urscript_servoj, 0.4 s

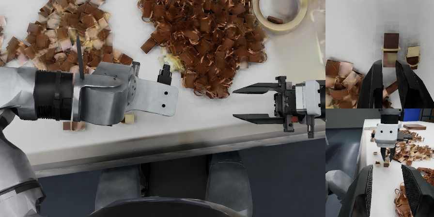R joints -22 -59 54 23 73 -46 82, 186 -110 106, 1 100 4, 100 -1 -1, 32. L joints -86 44 -89 -28 -46 75 -30, 202 76 28, -2 1 -100, -98 18 2, 14. Camera 133 -6 715, 8 3 -100, -1 -100 -3
servoj([-0.3780, -1.0231, 0.9352, 0.3931, 1.2804, -0.7972, 1.4314]) # right
rq_move(156) # right
servoj([-1.5046, 0.7696, -1.5563, -0.4847, -0.8025, 1.3076, -0.5236]) # left
rq_move(212) # left

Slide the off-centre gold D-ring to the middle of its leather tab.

servoj([-0.3711, -1.0421, 0.9282, 0.3950, 1.2896, -0.7946, 1.4329]) # right
rq_move(152) # right
servoj([-1.4700, 0.6128, -1.4864, -0.4095, -0.8412, 1.4396, -0.4520]) # left
rq_move(255) # left
